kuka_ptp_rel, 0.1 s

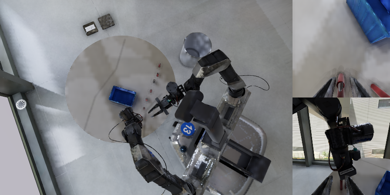R joints 54 104 -52 -52 7 -27, 332 74 585, 42 88 -23, 90 -43 -1, 22. L joints -31 106 -97 43 18 -14, 404 166 475, 20 -4 -98, -18 -98 0, 24. Camera 313 165 1508, 9 -16 -98, -86 -51 0

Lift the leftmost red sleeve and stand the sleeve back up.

R: GRIP(21.2)
L: PTP_REL {A1 0.00, A2 -0.02, A3 -0.12, A4 0.05, A5 -0.06, A6 0.17}
L: GRIP(0.0)
